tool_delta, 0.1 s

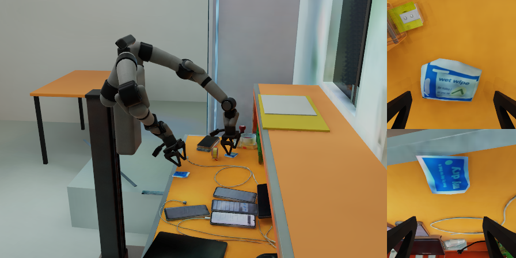R -56 758 1644, 49 86 -15, 29 0 96, 73. L 200 799 1872, 10 99 -4, 40 -1 91, 89. Camera 828, 0 34 94, 100 0 0

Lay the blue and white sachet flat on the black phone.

R500500500500500500501 L499498502500500501501
